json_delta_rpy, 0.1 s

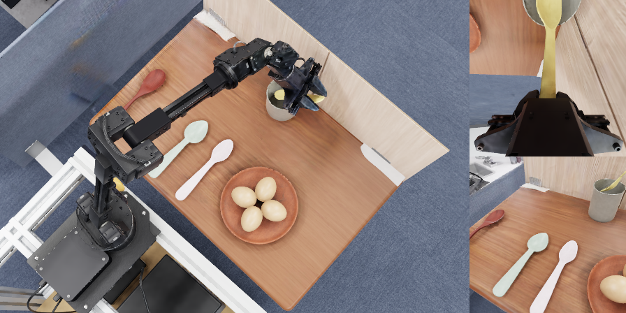R 409 -145 180, 23 -61 -76, 97 22 12, 19. Camera 51 -298 1210, 17 18 -97, 67 -74 -2

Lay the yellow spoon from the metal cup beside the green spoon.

{"arm": {"position": {"x": -5.2, "y": 5.4, "z": 5.7}, "rotation": {"roll": 0.8, "pitch": -1.0, "yaw": -1.8}, "grip": 0.00}}
